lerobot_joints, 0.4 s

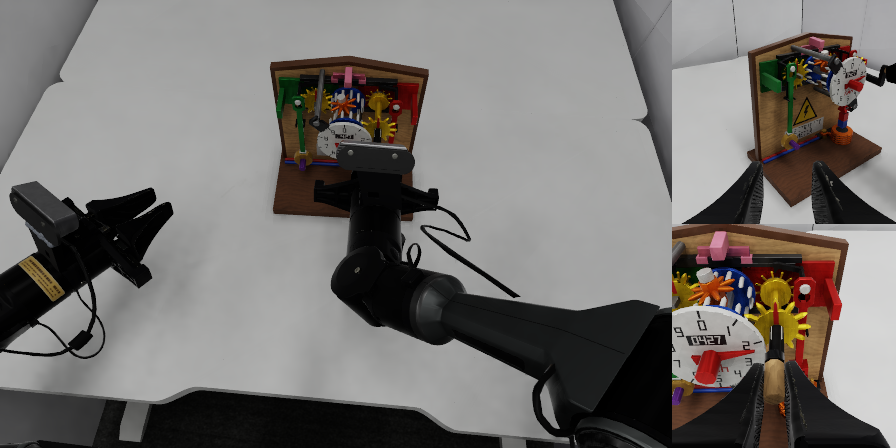R joints 52 106 -58 76 -50 -48, 402 -56 203, 94 2 -33, 2 -100 -1, 9. L joints 8 71 -13 51 -56 -27, 296 203 220, 82 -54 -17, -55 -84 0, 24. Camera 16 -43 702, 50 5 -87, 10 -99 0
{"right_j1.pos": 52.3, "right_j2.pos": 106.2, "right_j3.pos": -57.8, "right_j4.pos": 75.6, "right_j5.pos": -50.2, "right_j6.pos": -48.1, "right_grip.pos": 9, "left_j1.pos": 8.2, "left_j2.pos": 71.2, "left_j3.pos": -13.0, "left_j4.pos": 51.2, "left_j5.pos": -56.1, "left_j6.pos": -26.8, "left_grip.pos": 25}

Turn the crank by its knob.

{"right_j1.pos": 52.7, "right_j2.pos": 107.5, "right_j3.pos": -59.5, "right_j4.pos": 76.3, "right_j5.pos": -49.8, "right_j6.pos": -49.5, "right_grip.pos": 0, "left_j1.pos": 8.2, "left_j2.pos": 71.2, "left_j3.pos": -13.0, "left_j4.pos": 51.2, "left_j5.pos": -56.1, "left_j6.pos": -26.8, "left_grip.pos": 26}
